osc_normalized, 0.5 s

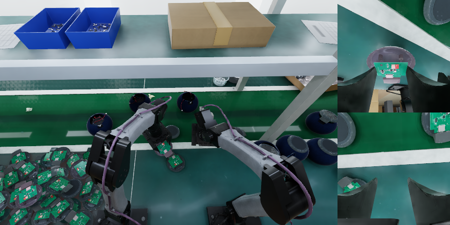R 305 -128 89, 52 -1 -86, -6 -100 -3, 62. L 288 59 89, 4 -12 -99, 54 -83 12, 57. Camera -83 44 799, 63 -2 -77, -3 -100 0

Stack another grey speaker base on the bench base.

[0.115, -0.274, -0.027, -0.017, -0.004, -0.337, -0.43, -0.256, -0.262, 0.013, 0.162, 0.071, -0.065, 0.00]
